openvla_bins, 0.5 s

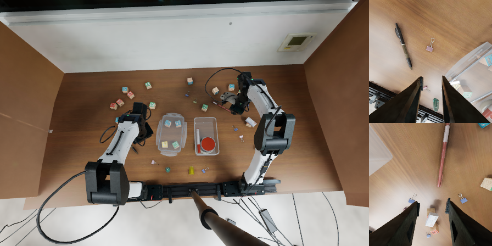R 280 -73 916, -1 35 94, 50 -81 31, 46. L -207 70 848, -9 32 94, 82 -51 26, 31. Camera 918, 0 -36 -93

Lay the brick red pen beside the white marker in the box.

102 109 155 126 130 128 123 81 130 129 125 124 107 84
